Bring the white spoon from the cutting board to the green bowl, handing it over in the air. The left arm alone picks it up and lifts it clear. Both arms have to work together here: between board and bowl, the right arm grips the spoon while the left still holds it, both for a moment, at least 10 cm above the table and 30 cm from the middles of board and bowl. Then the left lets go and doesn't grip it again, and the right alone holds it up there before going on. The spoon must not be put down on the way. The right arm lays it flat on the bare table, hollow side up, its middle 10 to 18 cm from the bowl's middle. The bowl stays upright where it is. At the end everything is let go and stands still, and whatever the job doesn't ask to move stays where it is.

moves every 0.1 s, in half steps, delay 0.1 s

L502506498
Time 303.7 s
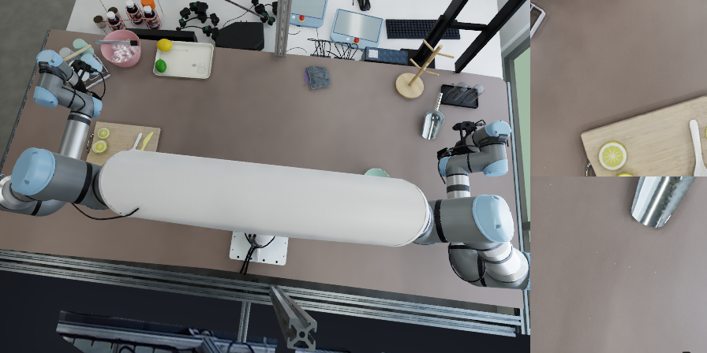C574 R703863371495600502599505509087 L305848432504600499592496461088

L504522489501500504500
L510546476499498506500
L518574461500498510500
L527598443502498514500
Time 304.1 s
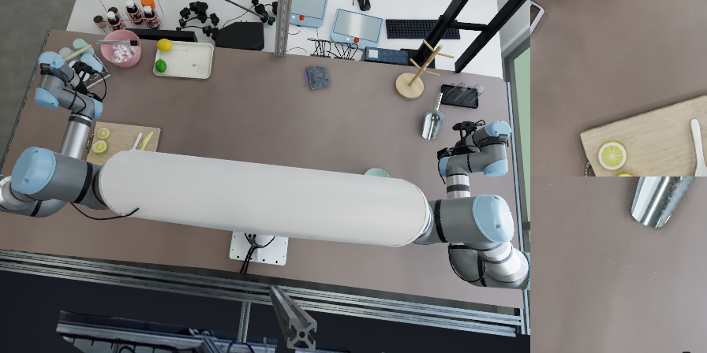C574 R703863371495600502599505509087 L305851430503600498592497461088

L535616426505496515500
L542626408507496517500
L549628391508496515500
L555624378512494510500
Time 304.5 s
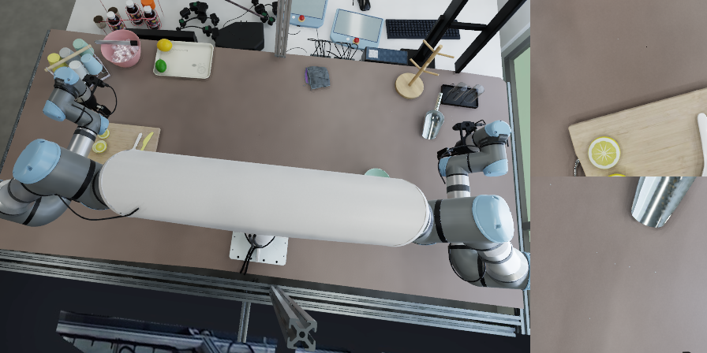C574 R703863371495600502599505509087 L309864422496600500593503462088

L562612367515494506500
L565594360516492499500
L566574356517490493500
L566552358516490489500
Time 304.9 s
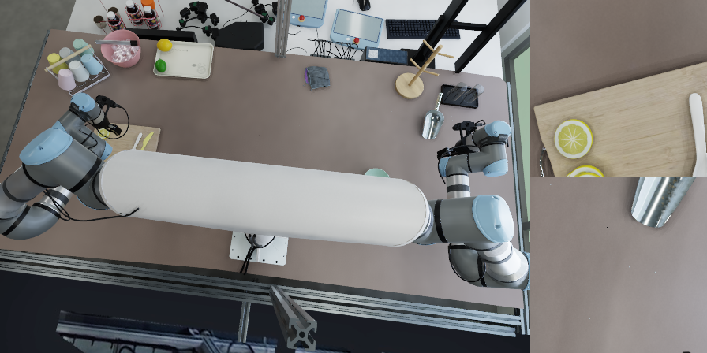C574 R703863371495600502599505509087 L316878407493600505593509465088

L565534364514490486500
L561516375511490482500
L553504390509490480500
L544496410505490483500
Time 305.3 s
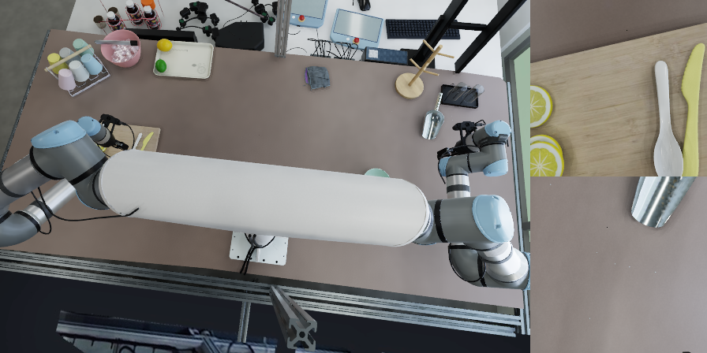C574 R703863371495600502599505509087 L323884391497599511595506469088

L532492434504492485500
L522492458503494491500
L512494476501496494500
L508496487
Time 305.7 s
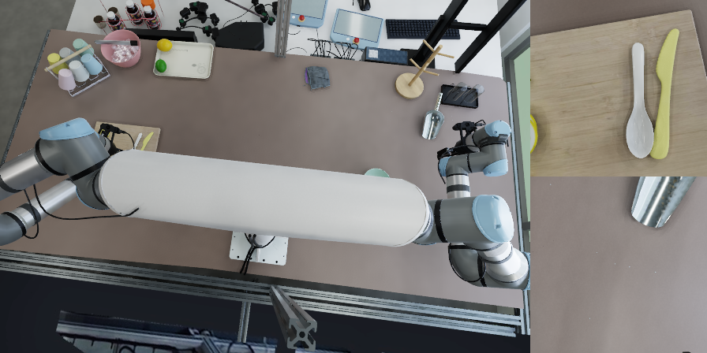C574 R703863371495600502599505509087 L327883382503599513596501473088

L505498493
L502498498
hold
hold
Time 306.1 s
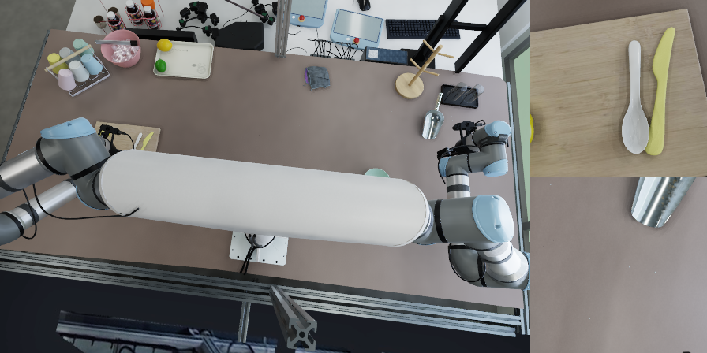C574 R703863371495600502599505509087 L328883381504599513596499474088

hold
hold
hold
hold
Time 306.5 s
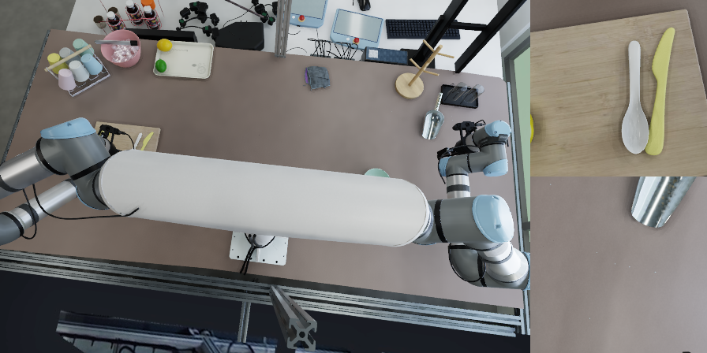C574 R703863371495600502599505509087 L328883381504599513596499474088

hold
hold
hold
hold
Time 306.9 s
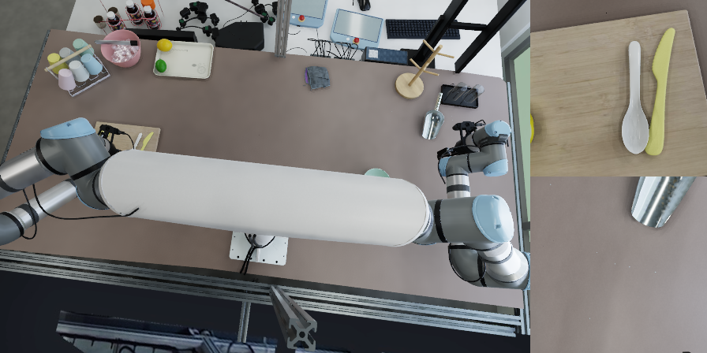C574 R703863371495600502599505509087 L328883381504599513596499474088

hold
hold
hold
hold
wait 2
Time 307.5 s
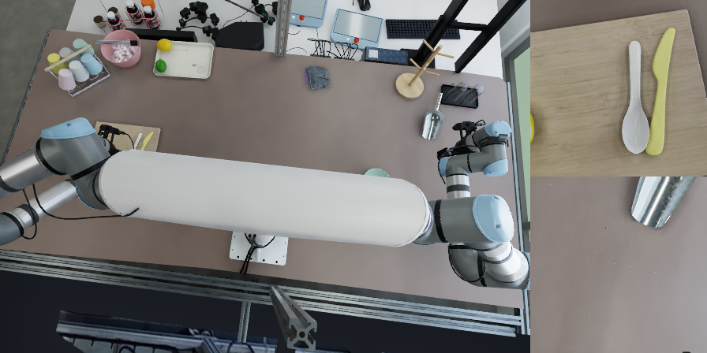C574 R703863371495600502599505509087 L328883381504599513596499474088

hold
hold
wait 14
L500500500500500500460
L500500500500500500460
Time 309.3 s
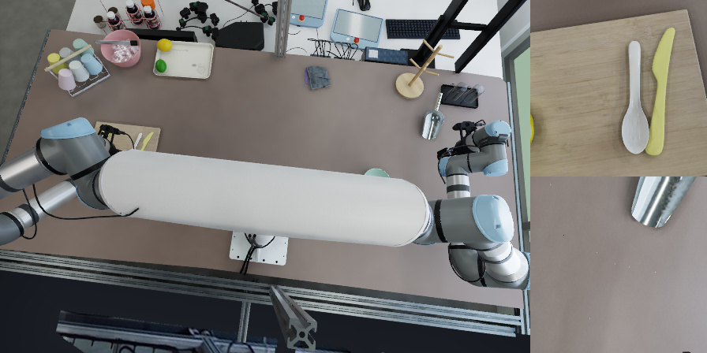C574 R703863371495600502599505509087 L328883381504599513596499474088

L500500500500500500460
hold
L500500500500500500460
L500500500500500500465
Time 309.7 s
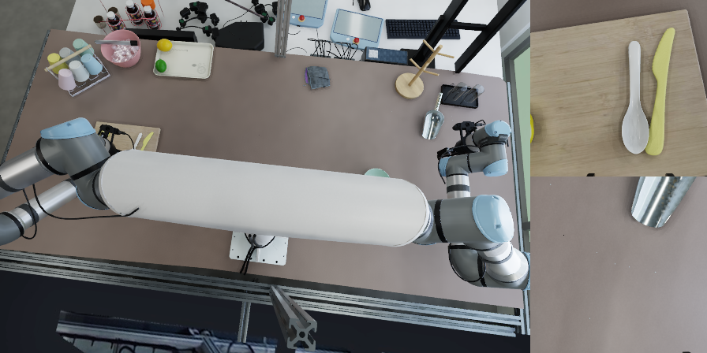C574 R703863371495600502599505509087 L328883381504599513596499474055

L500500500500500500479
L500500500500500500480
L500500500500500500489
hold
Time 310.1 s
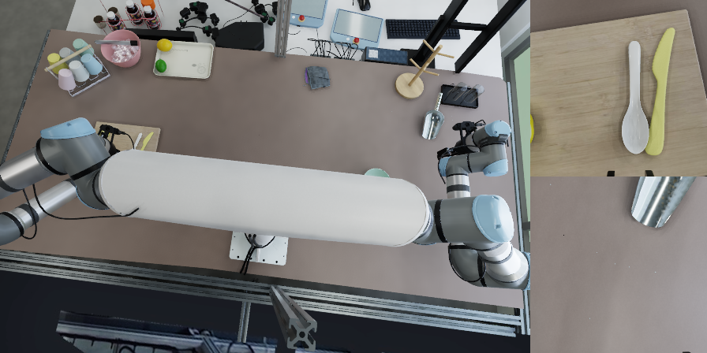C574 R703863371495600502599505509087 L328883381504599513596499474028

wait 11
L502512512506502501500
L507538543518502499500
L519568580534502497500
L536590610547500490500
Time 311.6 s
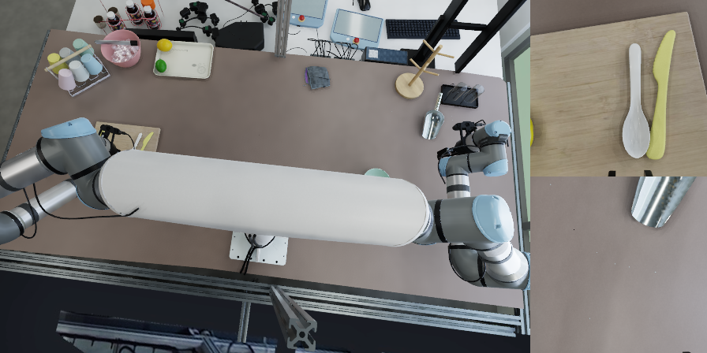C574 R703863371495600502599505509087 L328884383504599516596500473027

L549596618552498485500
L551580601546498482500
L541556568532498487500
L527532540519498491500
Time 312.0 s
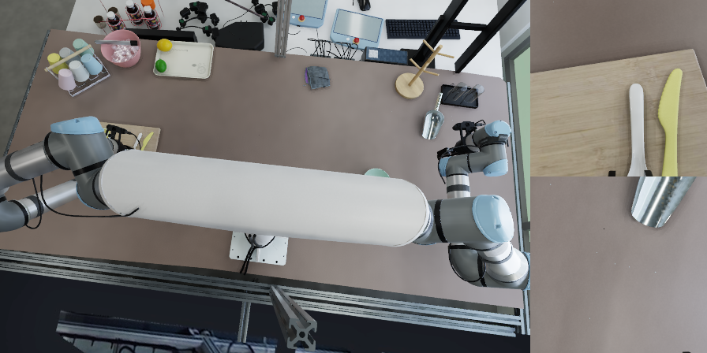C574 R703863371495600502599505509087 L333895396508593535596501473027

L515518520509498494500
L508508509
L503504504
hold
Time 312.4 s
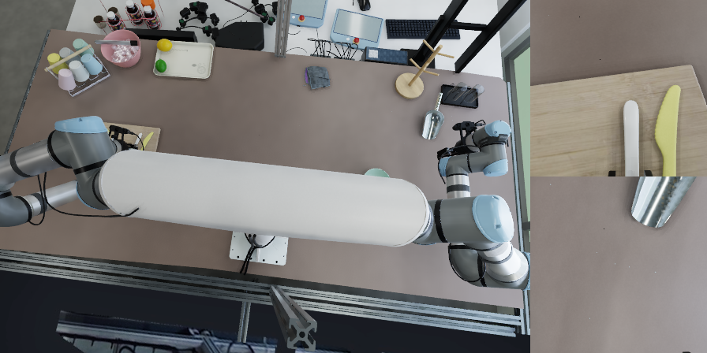C574 R703863371495600502599505509087 L335898399511591540597500474027

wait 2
L500502502
L503506504
L503508504
L503510504
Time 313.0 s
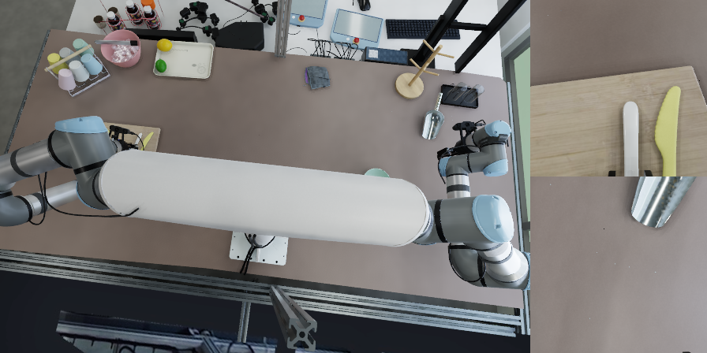C574 R703863371495600502599505509087 L336898400511591540597500474027

L501510504
L501510504
L501508504
L501508504
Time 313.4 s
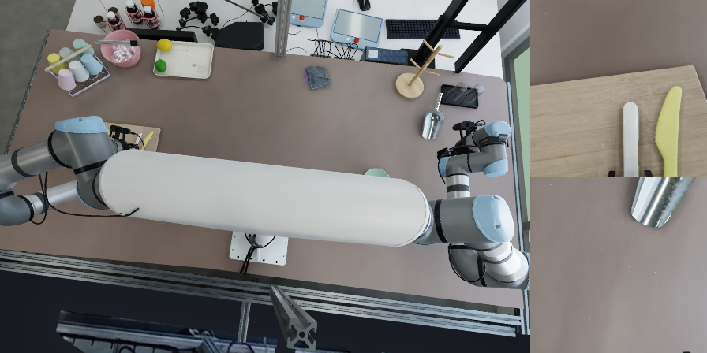C574 R703863371495600502599505509087 L336900400511591540597500474027

L500506502
L500506502
L500506502
L503508504
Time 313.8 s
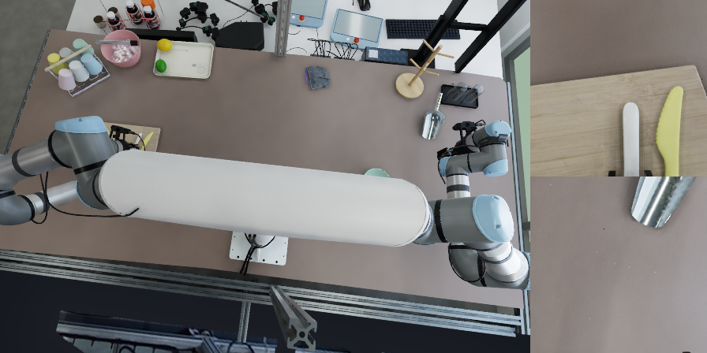C574 R703863371495600502599505509087 L336900400511591540597500474027

L503508504
L503508504
L501508504
L500506502
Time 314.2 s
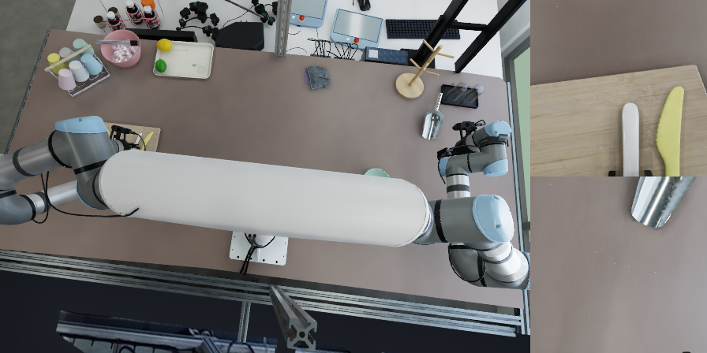C574 R703863371495600502599505509087 L336901401511591540597500474027

L500504502
hold
hold
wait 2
L500500500500500500473
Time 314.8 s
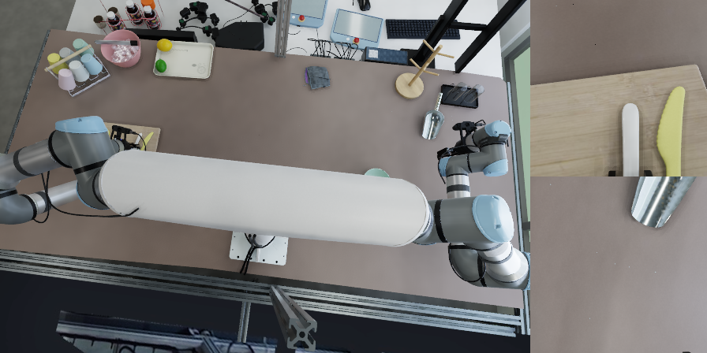C574 R703863371495600502599505509087 L336902401511591540597500474027

L500500500500500500473
L500500500500500500473
L500500502
L500500502500500500485
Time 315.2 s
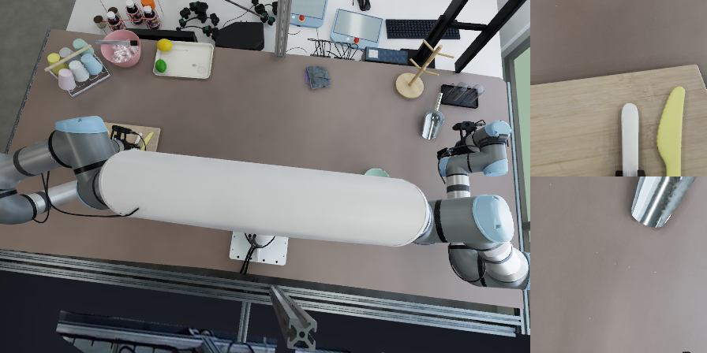C574 R703863371495600502599505509087 L336902401511591540597500474014

L500500502500500500486
L500498502500500500486
L500496502500500500486
L500484500
L500474500
L500462500
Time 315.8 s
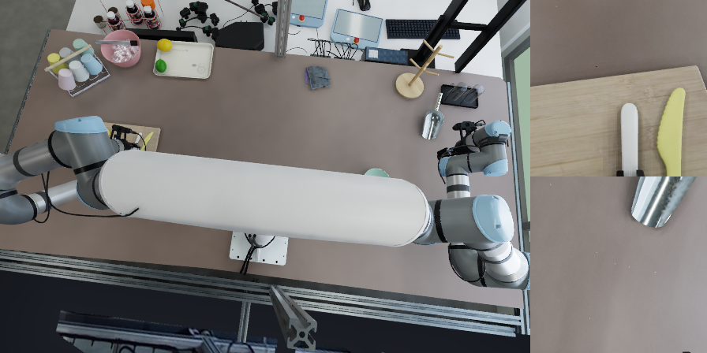C574 R703863371495600502599505509087 L336902401511591540597500474013

L496456499
L498452498
L498450498
L498454498
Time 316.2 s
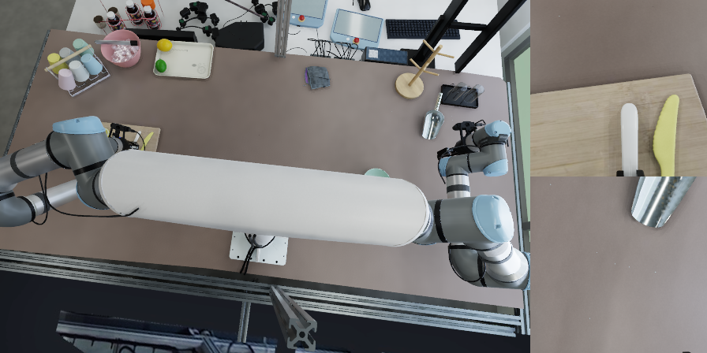C574 R703863371495600502599505509087 L337897402511591540597499474013

L498452498
L498452498
L498452498
L498450498
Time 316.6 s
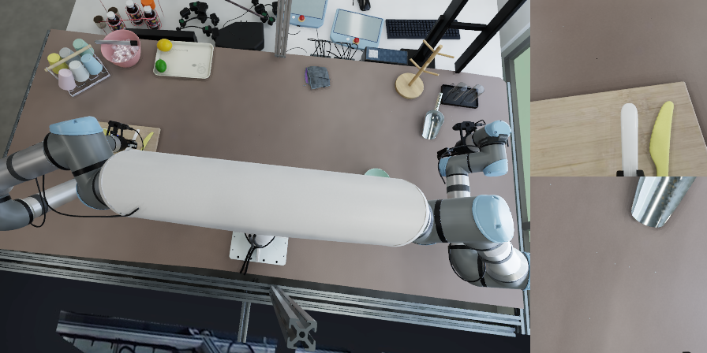C574 R703863371495600502599505509087 L337891402511591540597499474013

L497450496
L497450496
L497452496
L498464498
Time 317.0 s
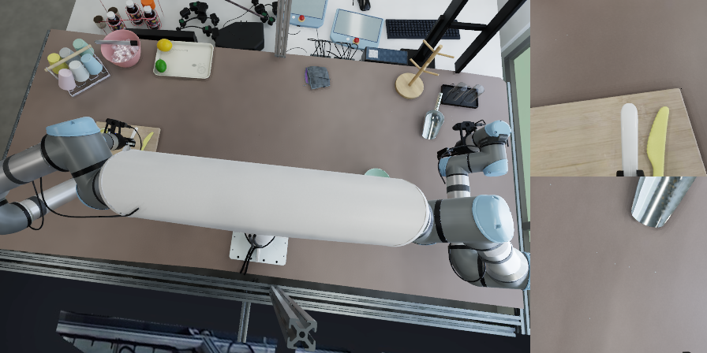C574 R703863371495600502599505509087 L337885402511591540597499474013

L498476498
L498486498
L498494498
L498496498
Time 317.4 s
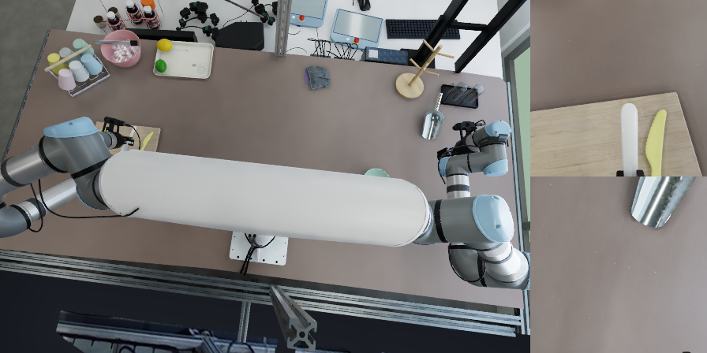C574 R703863371495600502599505509087 L337882402511591540597499474013

hold
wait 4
L513504504500504500490
L547512515500510500490
L602524530498520502490
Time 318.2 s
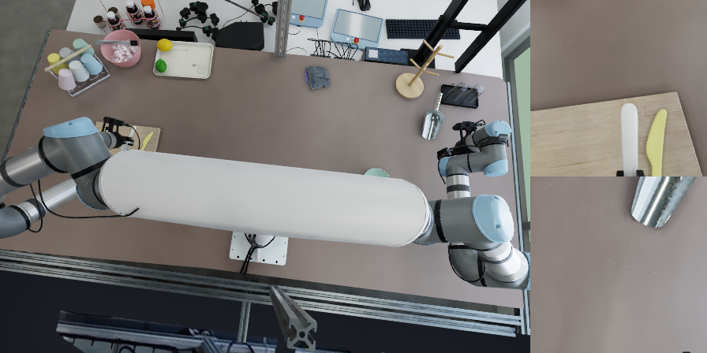C574 R703863371495600502599505509087 L336882402511591540597500474013

L674534547496534503490
L746538558496546503490
L712530547496540503490
L762524545496548503490
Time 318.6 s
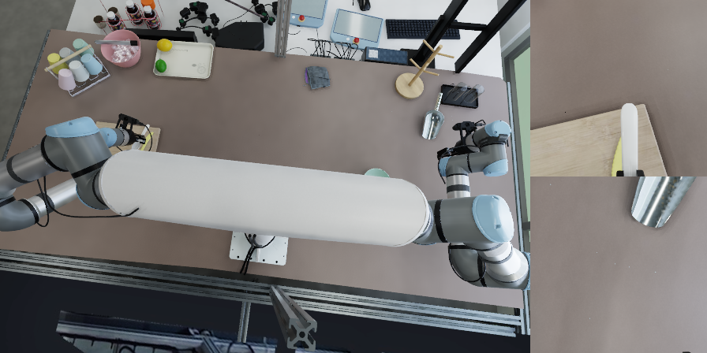C574 R703863371495600502599505509087 L354885406515591538593500463013

L699514531496536503490
L757506525496548503490
L701500516496538501490
L769488507496550501490
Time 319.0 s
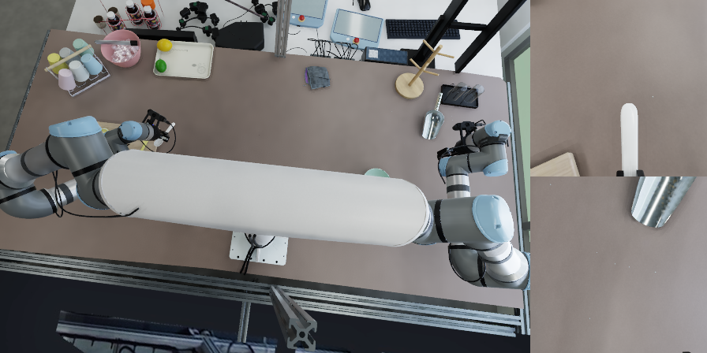C574 R703863371495600502599505509087 L381888411520592533585501447013

L711486502498538500490
L776468490498552500490
L715470488498540500490
L775446470498552498490
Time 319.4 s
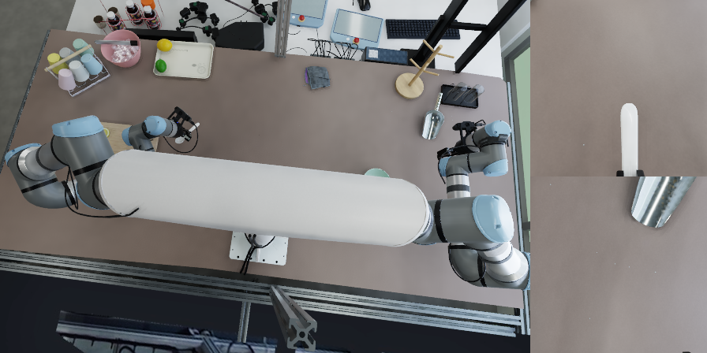C574 R703863371495600502599505509087 L409886412525593528574500432013

L712454472500540498490
L766428451500552498490
L702440459500540498490
L745414436499552496490
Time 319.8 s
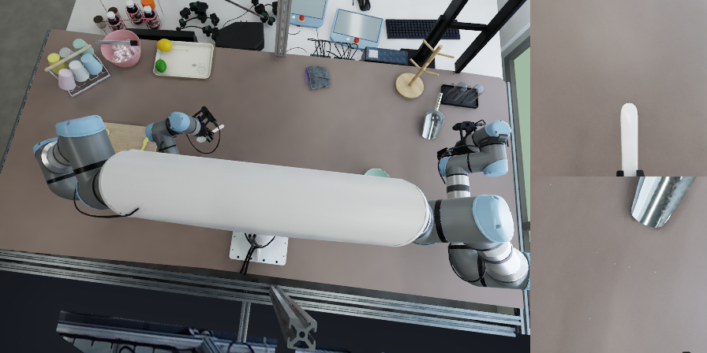C574 R703863371495600502599505509087 L434881409529593523561500421013

L686430448500540498490
L719402428501548496490
L735380412501552494490
L690398425501544496490
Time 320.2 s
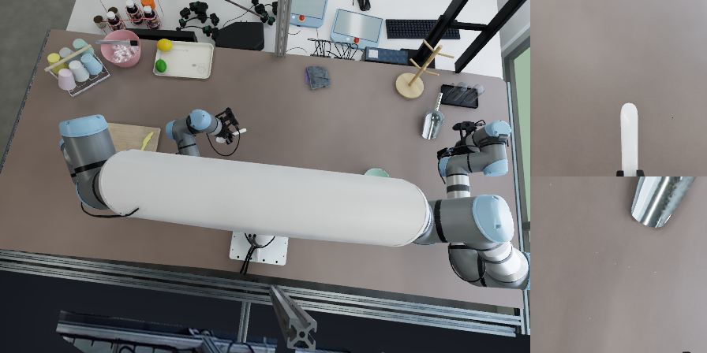C574 R703863371495600502599505509087 L464871402535592516543499410013

L691386413501546494490
L672386411503544493490
L652390415503540493490
L620408430501532496490
